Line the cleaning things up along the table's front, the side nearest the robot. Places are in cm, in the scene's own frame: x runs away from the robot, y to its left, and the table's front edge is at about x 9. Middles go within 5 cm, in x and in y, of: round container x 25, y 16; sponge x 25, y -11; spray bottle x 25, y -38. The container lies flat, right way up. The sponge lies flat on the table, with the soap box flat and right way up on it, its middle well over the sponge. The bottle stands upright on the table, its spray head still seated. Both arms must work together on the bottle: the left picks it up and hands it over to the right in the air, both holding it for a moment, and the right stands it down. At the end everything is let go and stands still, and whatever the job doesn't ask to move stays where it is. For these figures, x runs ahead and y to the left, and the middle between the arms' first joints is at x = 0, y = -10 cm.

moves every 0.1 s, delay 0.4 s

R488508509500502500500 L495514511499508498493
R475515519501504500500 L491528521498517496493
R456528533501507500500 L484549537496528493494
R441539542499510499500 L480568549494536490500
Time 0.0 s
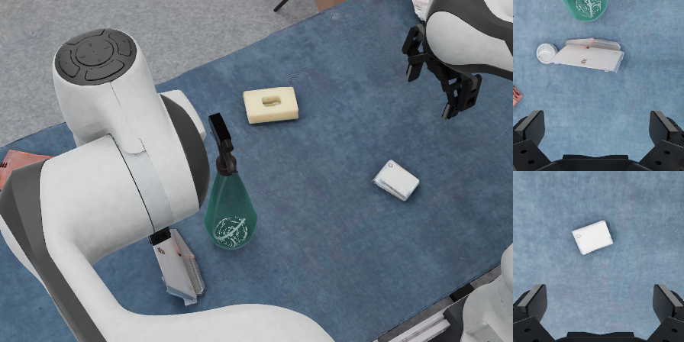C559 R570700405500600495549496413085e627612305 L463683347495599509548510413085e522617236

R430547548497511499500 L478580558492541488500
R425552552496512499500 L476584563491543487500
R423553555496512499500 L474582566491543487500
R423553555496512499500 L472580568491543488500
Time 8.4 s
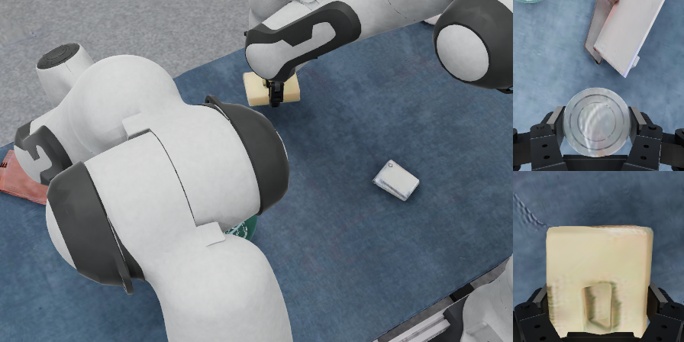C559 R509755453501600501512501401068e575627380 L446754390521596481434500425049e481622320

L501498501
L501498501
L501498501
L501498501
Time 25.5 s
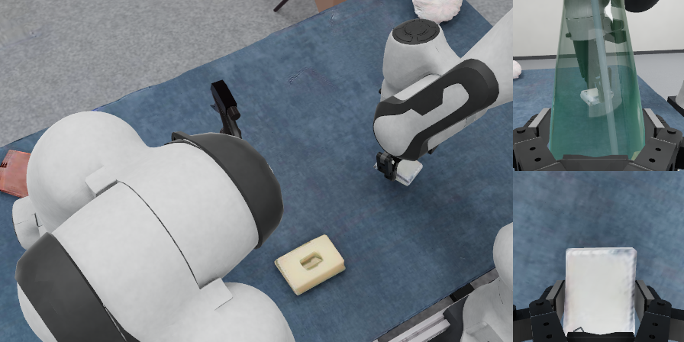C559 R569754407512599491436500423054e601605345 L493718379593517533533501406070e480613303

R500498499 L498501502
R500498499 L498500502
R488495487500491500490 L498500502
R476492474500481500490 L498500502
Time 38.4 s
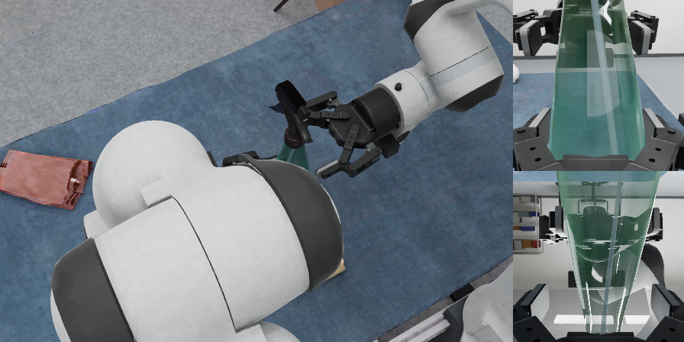C559 R517704381412509453548501412082e614605348 L517719379590517540541500409070e490608296

R499511499
R499510499
R499510499
R499510499500500498460
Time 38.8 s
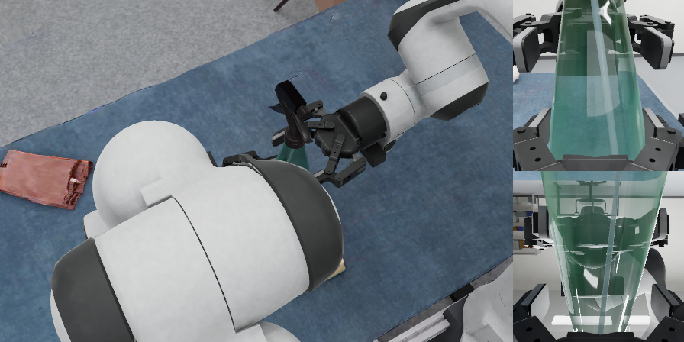C559 R512705377413509452549501413082e611605348 L517719379590517540541500409070e490608296

R499510499500500498460
R499509498500500498460
R499508498500500498460
R499507498500500499460
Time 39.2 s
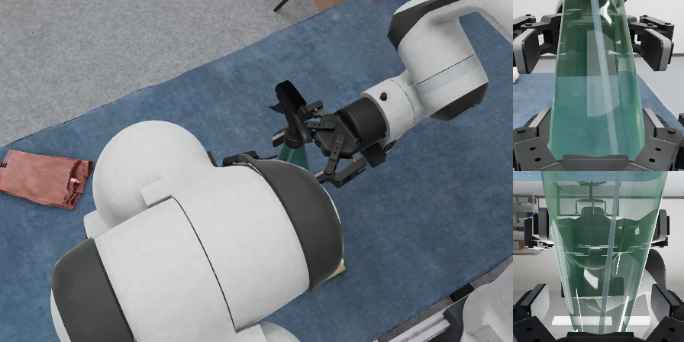C559 R512705377413509452549501413082e611605348 L517719379590517540541500409070e490608296

R499506498500500499460
R499506498500500499460
R499506498
R499506498
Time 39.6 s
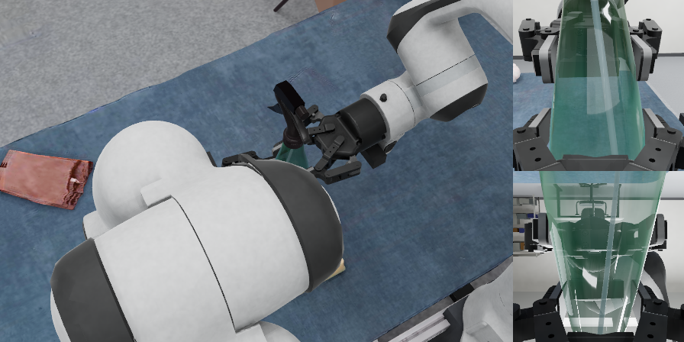C559 R512706377413510452548500412050e610605349 L517719379590517540541500409070e490608296

R499506498
R499506498
R499506498
R499506499
R499505499
R499505499 L501498500
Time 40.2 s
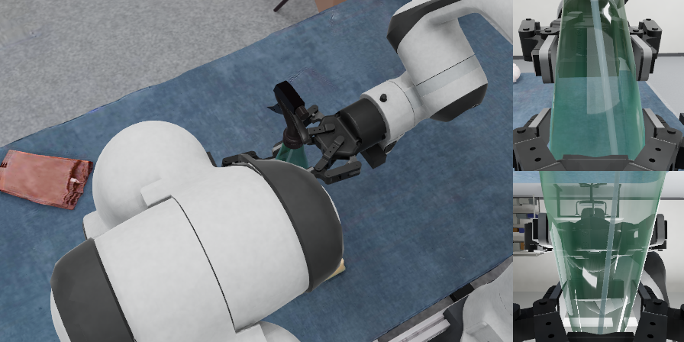C559 R512706377413510452548500412050e610605349 L517719379590517540541500409070e490608296

R499504499 L501497500
R499504499 L501497500
R499504499 L501497500
R499504499 L501497500
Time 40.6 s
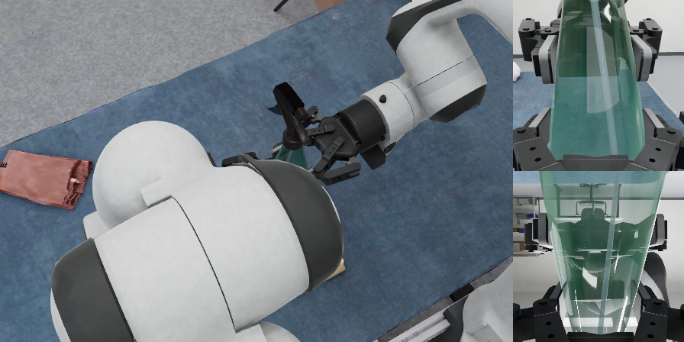C559 R512707377413510452548500412050e610606349 L516720379590518541541500409070e490608296

R499504499 L501497500
R499504499 L501497500
R499504499 L501497500
R499504499 L501497500
R499504499 L501497500
R499504499 L501497500500500499515
R499504499 L501497500500500499515
R500504499 L501497500500500499515
R500504500 L500499500500500500510
L496506501499499503500
R500495502 L495507501499499503500
R500492502 L495507501499499503500
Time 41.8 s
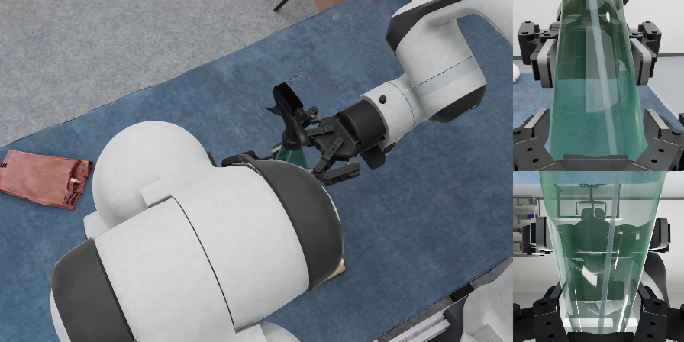C559 R511707377413510452548500412050e610606349 L517719379590516540540500409080e490608296

R500490502 L495507500499499503500
R500490502 L495507500499499503500
R500490502 L496508500498499503500
R500490502 L496508500498499503500
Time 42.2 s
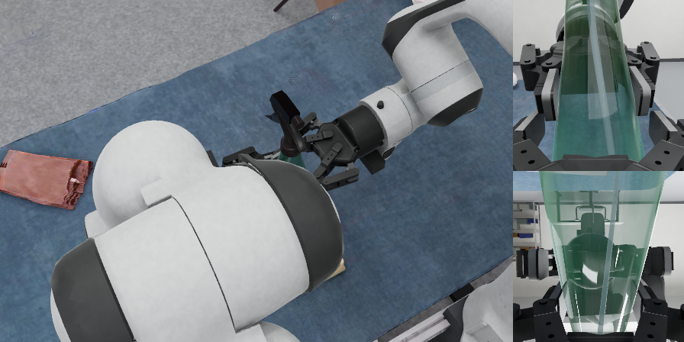C559 R511710376413512452548499412050e607606350 L518717379591514539540500408084e490608296

R517490506500499501490 L484505494498499503500
R533490510500498501490 L471503489498499503500
R559489515500496502490 L452499480498498503500
R579487519499494502490 L436495474498498502500
R591484521499494503490 L431493472498497502500
R594483520499494503490 L433492473498497502500
R592483519500493503490 L446494478498497503500
R590485517500492502490 L459497483498498503500
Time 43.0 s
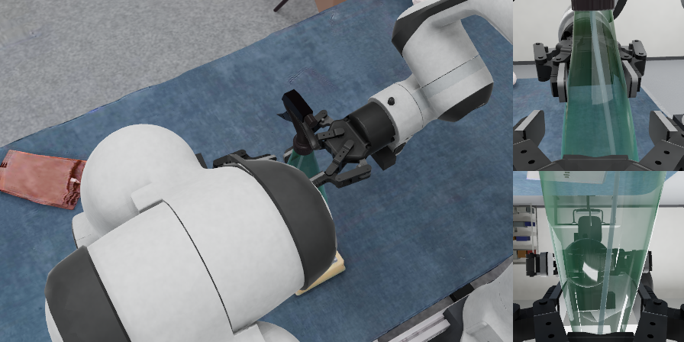C559 R516711378414513451550499413050e608606350 L514717377591515538538501408084e489608295

R590489517500491501490 L475500490497499503500
R592495517499491500490 L487503494497500502500
R587504516499490498490 L493505497497500502500
R581513514498490497490 L495506497497500502500
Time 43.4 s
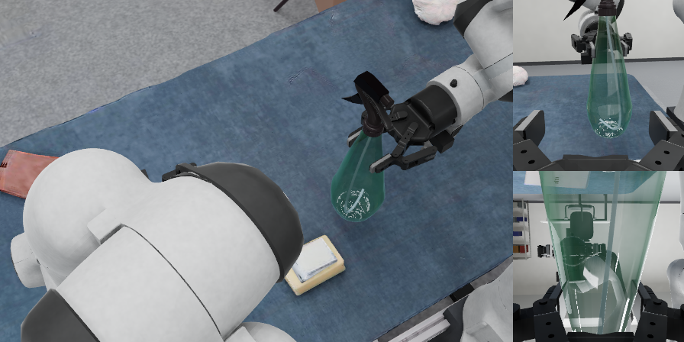C559 R546709385416510447553500416050e615606351 L493713369590514540540501409084e484608292

R560527508497491496490 L495507497497499502500
R543537503496492496490e449532566 L494507498497499502500
R526540497495492496490e460532557 L494507498497499502500
R518536494495493498490 L494507498497499502500
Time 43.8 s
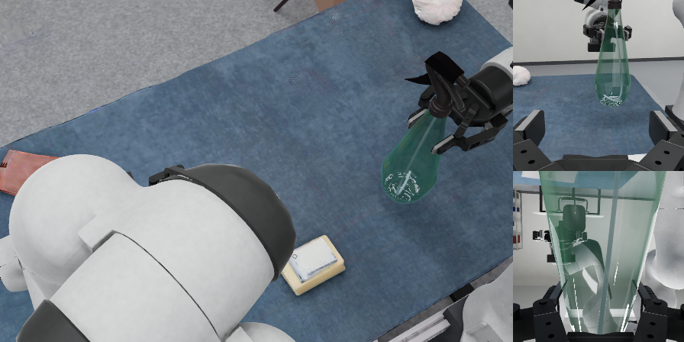C559 R570705391418508444556505418050e612608357 L490712367591514540540502409084e484608291

R513526494495494499490 L494507498497499502500
R512517497496496500490 L494507498497499502500
R510510500496498500490 L494507498498499503500
R509506502496499501490 L495506498498499503500
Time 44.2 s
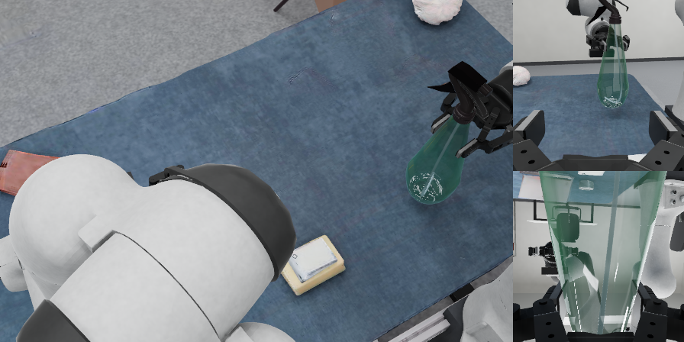C559 R580715394420512441559504420050e599614371 L490712367591514540540502408084e484608291

R508502503497500501490 L496504499
R508500503497500501490 L497503499
R507500502 L498502500
R507500502 L498502500
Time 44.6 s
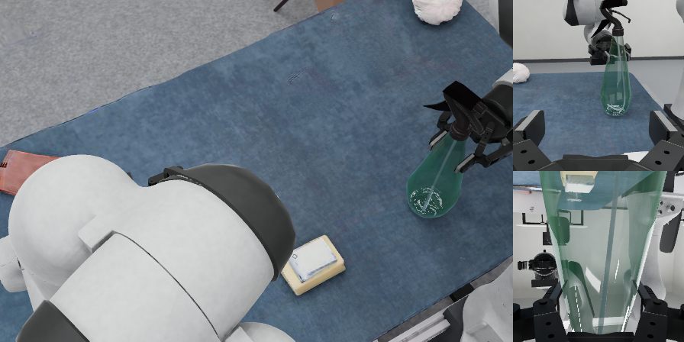C559 R581723392423512438563502422050e593619379 L489713367590515540540500409084e483608291

R507500502 L498502500
R507500502 L498502500
R507500502 L498502500
R507500502 L498502499
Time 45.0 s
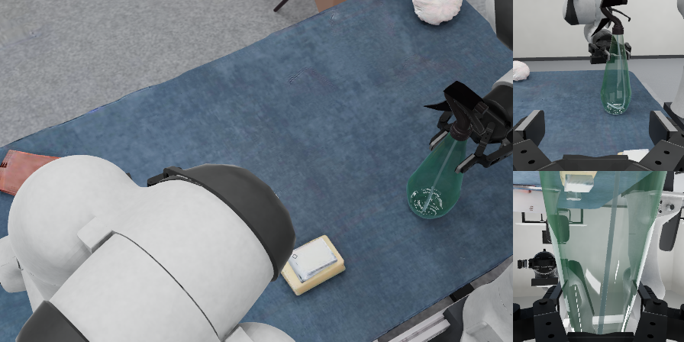C559 R581723392423511438563501422050e593620380 L489713367590516540540500409084e483608291

R506500501
R505500500
R503500499
R502501498
R501501497
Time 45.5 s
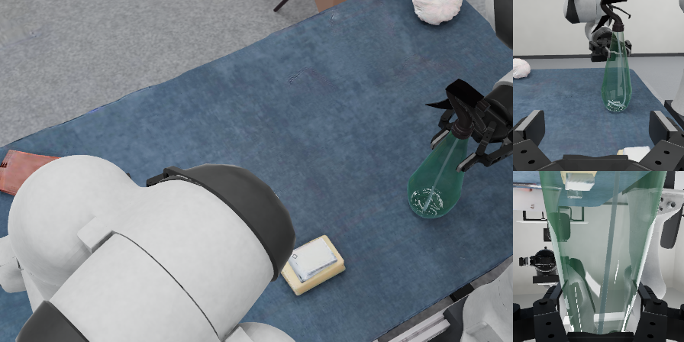C559 R582723393422510438562501422050e593621381 L489714367590517540541500409084e483608291

R501501497
R501501497
R501501497
R501501497
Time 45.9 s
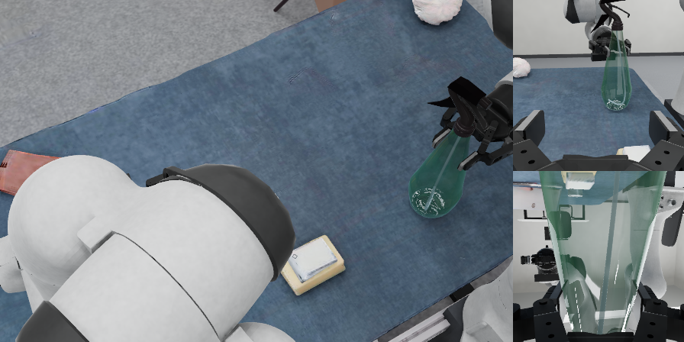C559 R583723393422509438562500422049e593622382 L488714367590517540541500409084e483608291

R501501497
R501501497
R501501497
R501501497
R501501498
R501501498
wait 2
R500501499500500499536
R500501499500500499536
R500501499500500499536
R499500500500500500526
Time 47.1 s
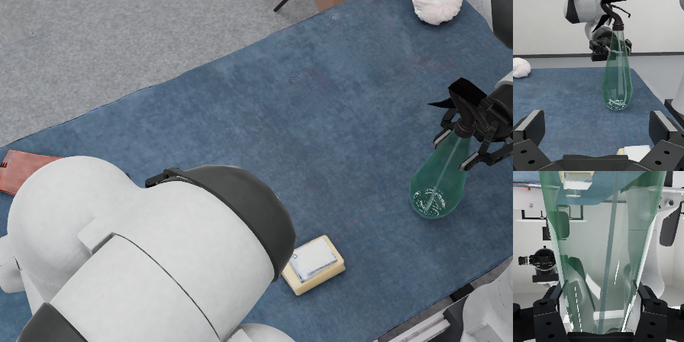C559 R583723393422509437563500422049e593622382 L488714367590517540541500409084e484608291

R497498500500501501513
R497498500
R497498500
R497498500
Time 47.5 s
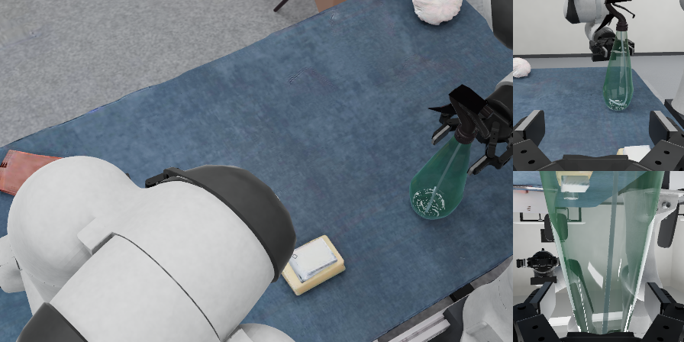C559 R584724393423510437563500423078e593622382 L488714367590517540541500409084e484608291

R497498500
R497498500
R497498500
R497498500
R508497509
R518495517
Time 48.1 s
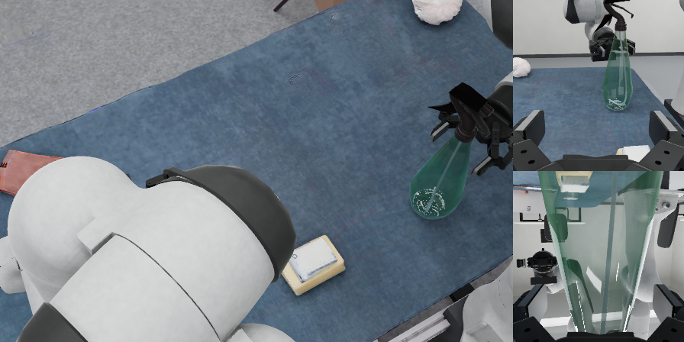C559 R584724392423510437564500423085e593622383 L489714367590517540541500409084e484608291

R535493531
R551492544
R559493548
R561495548e524532539
R550497538e522529534
R540498530498497501500
R525498519498497501500
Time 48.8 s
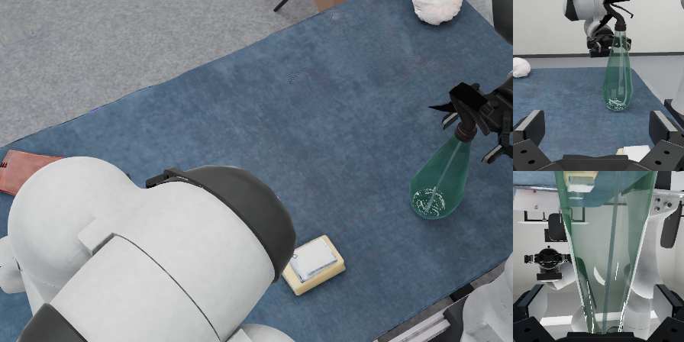C559 R589722398422510438562501422085e595623385 L489714367590517540541500409084e484608291

R515498510499496501500
R508498505499496501500
R506497502499496501500
R506496502
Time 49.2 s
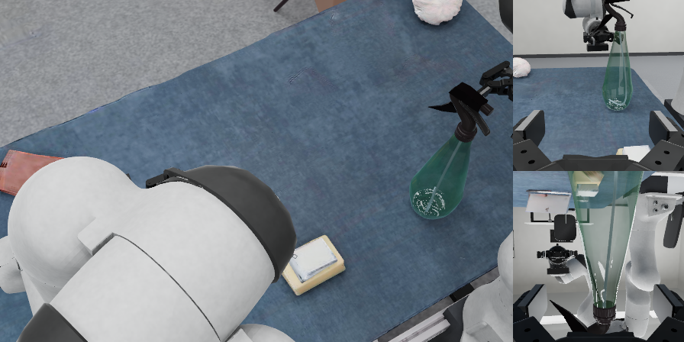C559 R604721410421511440560500420085e601630394 L489714367590517540541500409084e484608291

R507496502
R508496502
R508496502
R508496502
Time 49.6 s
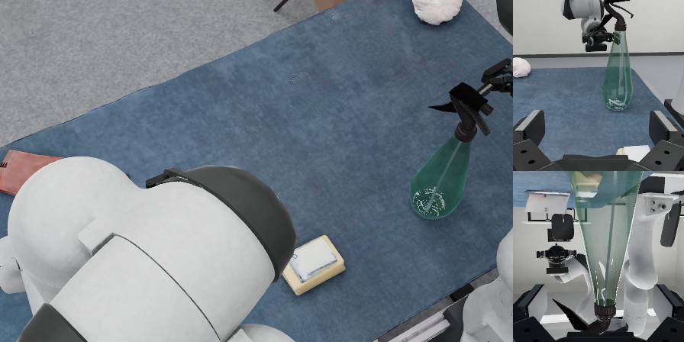C559 R605721412421510439561500421085e602632396 L489714367590517540541500409084e484608291

R507497502
R506498502
R504499501
R502499500
hold
